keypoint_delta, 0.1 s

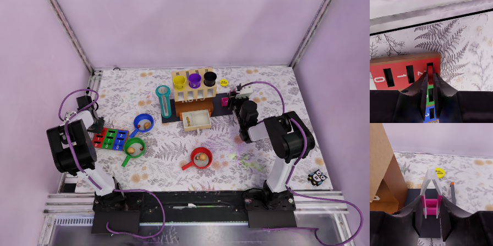R 204 833 642, -16 4 99, 99 2 16, 25. L -428 928 513, -37 89 29, 16 -24 96, 7. Camera 967, -2 86 50, 100 2 0

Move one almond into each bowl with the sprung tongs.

R490505469506514501498512499 L492490504487491507490491518
